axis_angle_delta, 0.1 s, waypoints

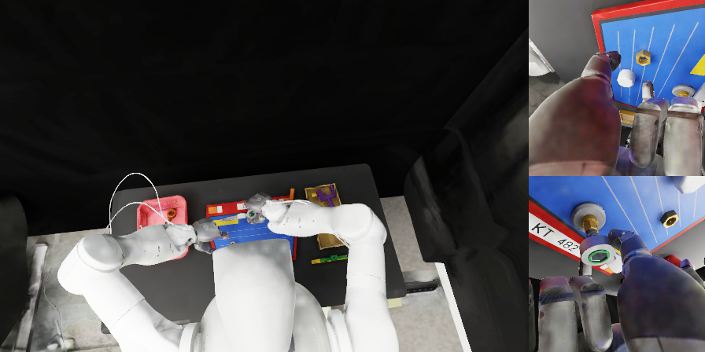R 465 18 79, -2 17 -99, -97 -23 -2, 38, tips -52 -71 198, -49 -119 198, -26 -77 96, -8 -80 90, 10 -87 79. L 351 161 101, -12 -12 -99, 73 -68 0, 46, tips -51 69 196, -50 125 197, -25 79 99, -6 81 93, 14 87 83. Camera 62 -8 1295, 43 -3 -90, -9 -100 -1

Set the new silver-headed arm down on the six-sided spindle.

right position: 0.0 0.2 -0.3; rotation: 0.51 0.71 -0.49 2.0; gripper: 0.0; thumb: 0.0 0.0 0.0; index: 0.0 0.0 0.0
left position: 0.0 0.0 0.0; rotation: 0.98 0.11 -0.15 0.2; gripper: 4.5
